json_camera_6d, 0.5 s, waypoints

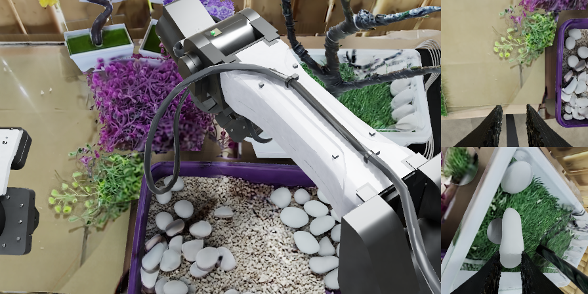R 75 -57 736, 42 3 91, 72 -62 -31, 21. L -228 82 625, 12 11 99, 99 3 -13, 26. Camera 762, 0 -46 -89
{"right": {"position": [0.075, -0.057, 0.736], "rotation": [-0.552, -0.783, 0.287, 0.719, -0.621, -0.311], "gripper": 0.021}, "left": {"position": [-0.228, 0.082, 0.625], "rotation": [0.042, -0.993, 0.107, 0.992, 0.029, -0.126], "gripper": 0.026}}

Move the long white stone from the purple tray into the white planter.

{"right": {"position": [0.080, -0.056, 0.738], "rotation": [-0.551, -0.776, 0.308, 0.704, -0.630, -0.329], "gripper": 0.000}, "left": {"position": [-0.227, 0.082, 0.626], "rotation": [0.047, -0.993, 0.109, 0.992, 0.033, -0.120], "gripper": 0.026}}
